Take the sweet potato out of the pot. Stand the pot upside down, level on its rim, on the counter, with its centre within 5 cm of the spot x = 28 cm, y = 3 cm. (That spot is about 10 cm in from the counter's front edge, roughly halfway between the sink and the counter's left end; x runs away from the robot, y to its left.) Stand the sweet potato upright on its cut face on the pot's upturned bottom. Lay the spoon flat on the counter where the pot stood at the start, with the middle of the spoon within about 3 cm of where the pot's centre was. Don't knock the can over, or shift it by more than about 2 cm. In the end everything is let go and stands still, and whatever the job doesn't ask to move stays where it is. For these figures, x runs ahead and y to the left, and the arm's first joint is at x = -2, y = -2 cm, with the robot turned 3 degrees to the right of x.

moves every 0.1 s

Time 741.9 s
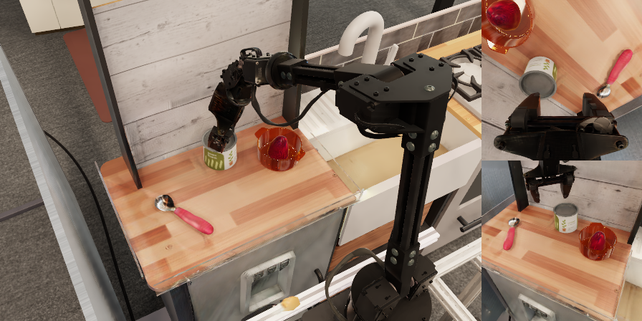C549 R489641389471595511467501406051

R512505506501492496492
R523510514503484492492
R536514520503475487495
R543519523502468483500
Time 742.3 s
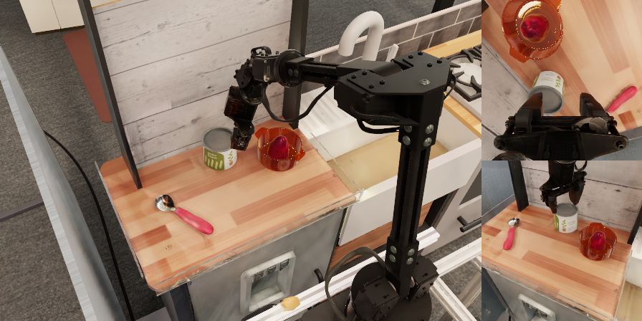C549 R496645393478597509492507401044

R543518524500466484500
R543518524498466484500
R537515520497475488500
R530513517497485493500
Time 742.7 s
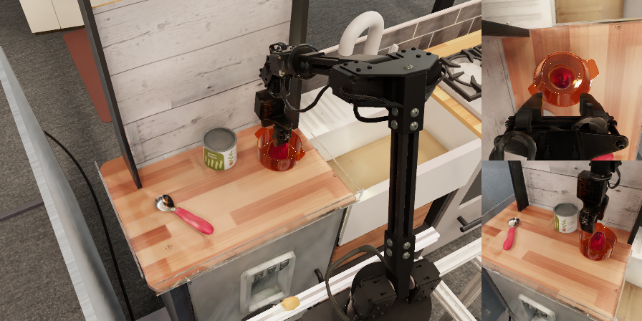C549 R512652401497600502543503410044

R517507510498493497500
R507502505
R501500502
R500499502
R500499502
R501499502
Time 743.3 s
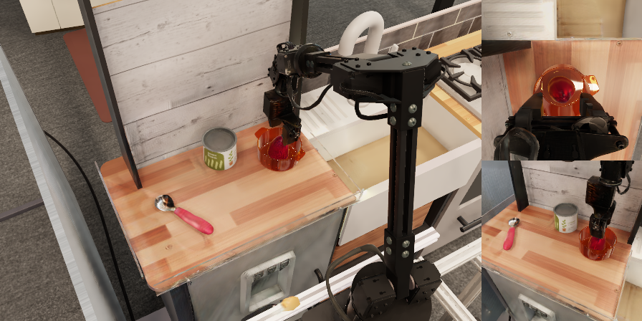C549 R515653403499600500546501411044

R500499502
hold
hold
hold
R500514500
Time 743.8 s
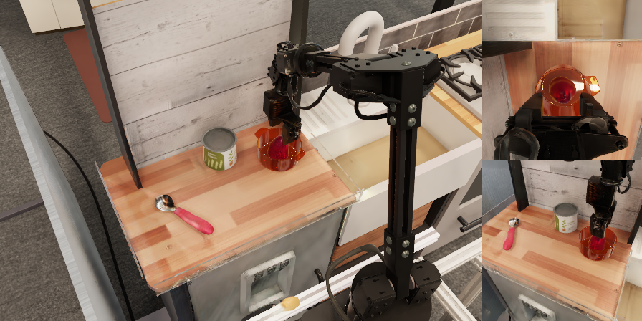C549 R515653403499600500546500411044

R499528499
R499532498
R500529496
R500519497
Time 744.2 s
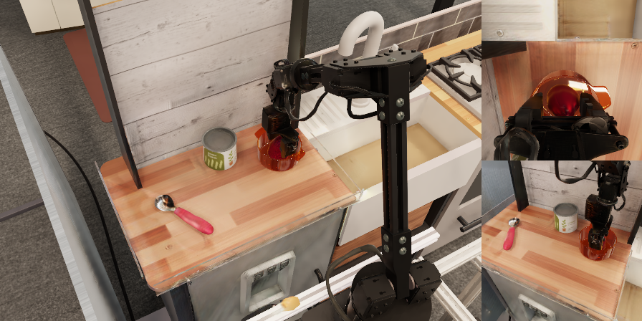C549 R515663403499600500546500411044

R500512497
R499505498
R499502499
R499502499500500500460
